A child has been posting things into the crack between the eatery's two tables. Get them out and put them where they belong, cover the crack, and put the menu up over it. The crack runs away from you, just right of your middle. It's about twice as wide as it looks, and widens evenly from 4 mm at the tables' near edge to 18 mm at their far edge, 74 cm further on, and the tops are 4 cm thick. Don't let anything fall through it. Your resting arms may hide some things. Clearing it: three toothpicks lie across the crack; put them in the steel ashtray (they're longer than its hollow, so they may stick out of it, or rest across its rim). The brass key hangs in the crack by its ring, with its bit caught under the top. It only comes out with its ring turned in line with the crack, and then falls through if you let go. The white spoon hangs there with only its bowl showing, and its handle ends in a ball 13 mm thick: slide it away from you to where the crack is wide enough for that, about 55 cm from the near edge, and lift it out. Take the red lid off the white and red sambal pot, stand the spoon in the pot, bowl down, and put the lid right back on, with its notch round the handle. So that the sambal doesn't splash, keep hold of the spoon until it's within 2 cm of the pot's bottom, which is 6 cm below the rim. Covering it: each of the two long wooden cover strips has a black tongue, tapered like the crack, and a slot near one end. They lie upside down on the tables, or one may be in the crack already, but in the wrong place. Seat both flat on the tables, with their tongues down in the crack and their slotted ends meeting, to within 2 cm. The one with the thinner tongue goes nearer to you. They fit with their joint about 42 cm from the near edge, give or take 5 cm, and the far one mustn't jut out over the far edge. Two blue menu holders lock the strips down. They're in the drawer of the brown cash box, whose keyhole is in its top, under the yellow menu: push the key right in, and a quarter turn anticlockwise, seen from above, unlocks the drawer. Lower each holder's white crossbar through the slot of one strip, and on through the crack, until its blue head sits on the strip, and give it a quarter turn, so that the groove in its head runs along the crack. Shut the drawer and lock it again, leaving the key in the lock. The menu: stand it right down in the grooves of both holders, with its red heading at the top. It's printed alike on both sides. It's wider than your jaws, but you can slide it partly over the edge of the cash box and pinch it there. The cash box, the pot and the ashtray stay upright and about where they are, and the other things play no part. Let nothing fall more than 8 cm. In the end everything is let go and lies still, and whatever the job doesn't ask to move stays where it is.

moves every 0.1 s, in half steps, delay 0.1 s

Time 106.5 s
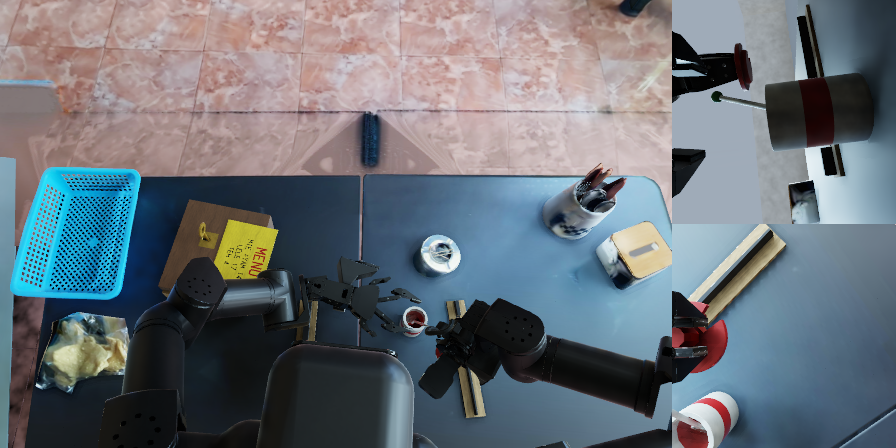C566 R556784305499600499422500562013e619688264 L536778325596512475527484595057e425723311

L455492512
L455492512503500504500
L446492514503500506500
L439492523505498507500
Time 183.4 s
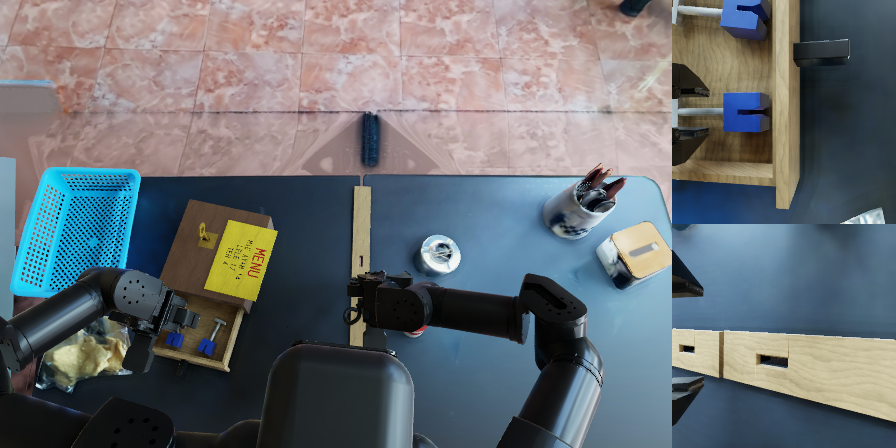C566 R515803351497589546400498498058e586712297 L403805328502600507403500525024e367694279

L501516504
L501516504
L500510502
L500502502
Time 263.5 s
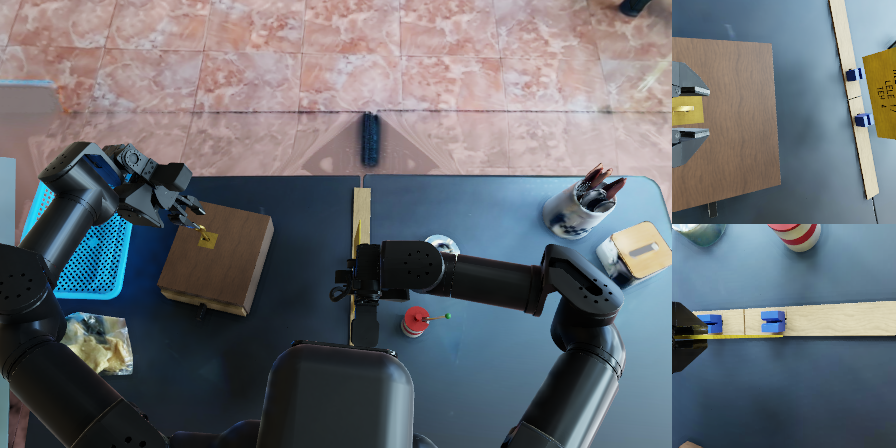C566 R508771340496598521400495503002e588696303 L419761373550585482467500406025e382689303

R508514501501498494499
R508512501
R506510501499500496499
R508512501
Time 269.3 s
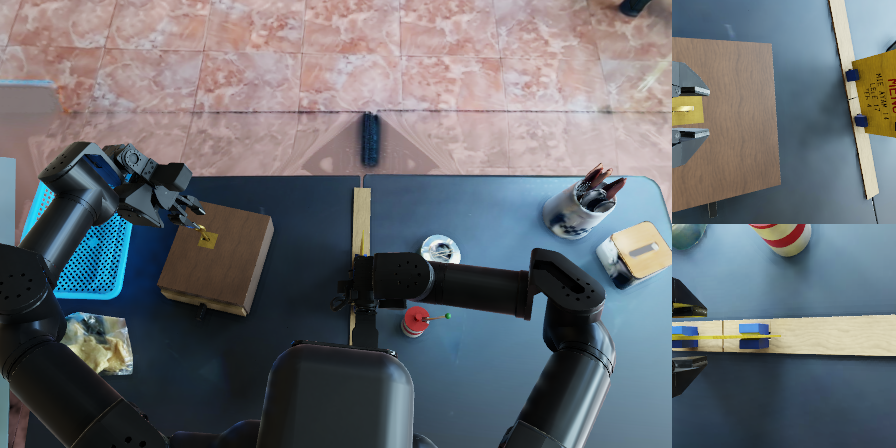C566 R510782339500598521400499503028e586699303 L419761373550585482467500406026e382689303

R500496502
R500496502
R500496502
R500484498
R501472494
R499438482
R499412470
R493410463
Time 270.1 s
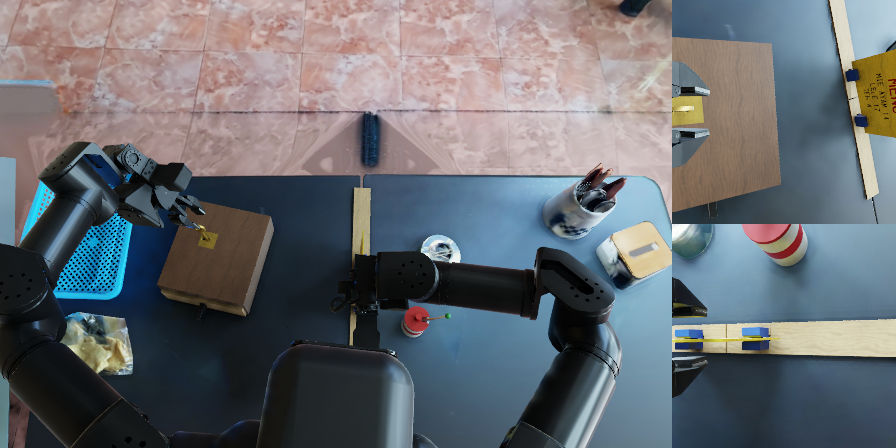C566 R510772335501598520400500504028e589696302 L419761373550585482467500406026e382689303

R494424458
R497458474
R499484492
hold
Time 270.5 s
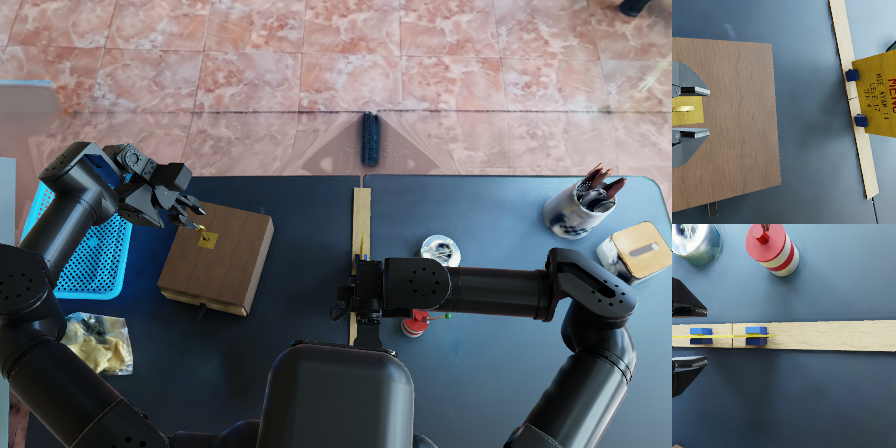C566 R510762330500598521400499503028e592693301 L419761373550585482467500406026e382689303

hold
hold
hold
hold
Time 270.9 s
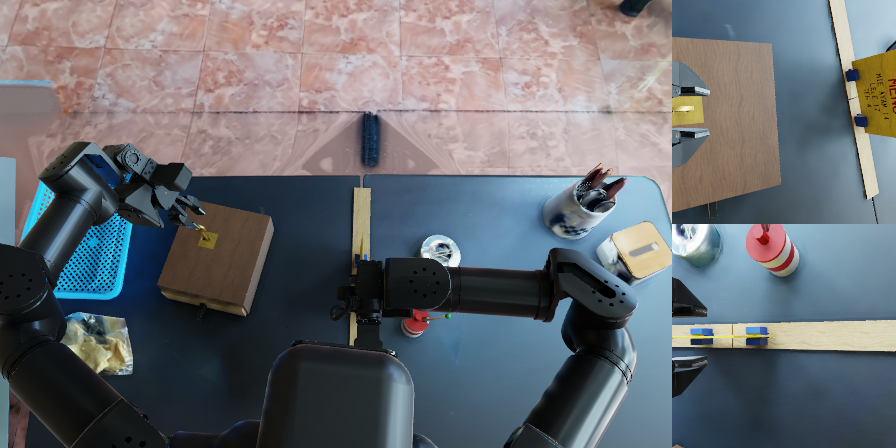C566 R510762329500598521400499503028e592693301 L419761373550585482467500406026e382689303

hold
hold
hold
hold
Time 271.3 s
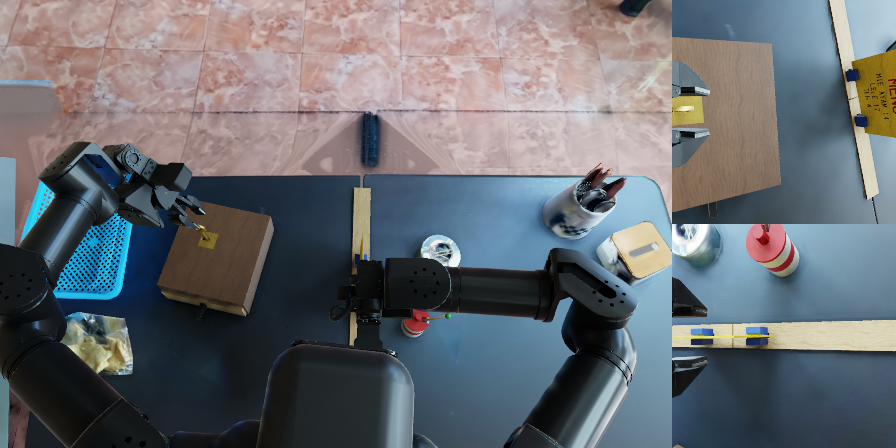C566 R510762330500598521400499503028e592693301 L419761373550585482467500406026e382689303

hold
hold
hold
hold
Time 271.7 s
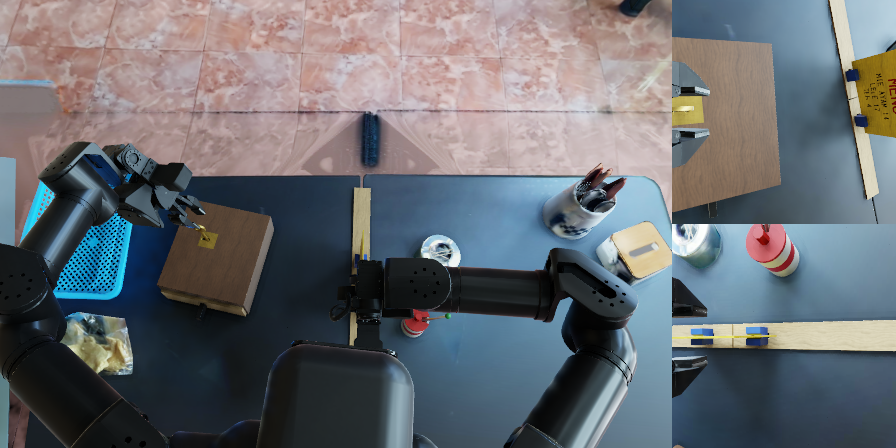C566 R510762330500598521400499503028e592693301 L419761373550585482467500406026e382689303

done
